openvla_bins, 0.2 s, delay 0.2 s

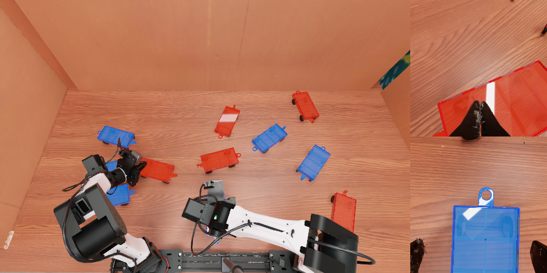R 32 245 795, 0 5 100, 100 -5 0, 97. L -244 110 873, 57 -29 77, 75 56 -35, 0. Camera 890, -2 -48 -88

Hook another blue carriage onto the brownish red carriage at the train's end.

128 128 128 128 127 128 254 128 129 129 126 129 127 0
